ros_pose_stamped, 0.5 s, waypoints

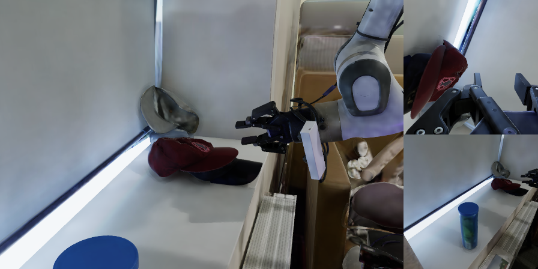R 487 -244 183, 97 0 -24, 22 39 89, 44. Camera 313 509 420, 33 -89 -30, -94 -35 0
pose: {position: {x: 0.4872, y: -0.2442, z: 0.1828}, orientation: {x: 0.435, y: 0.658, z: 0.338, w: 0.514}}
gripper: {position: 0.0440}

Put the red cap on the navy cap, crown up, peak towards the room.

pose: {position: {x: 0.4872, y: -0.2427, z: 0.1751}, orientation: {x: 0.456, y: 0.650, z: 0.338, w: 0.505}}
gripper: {position: 0.0435}
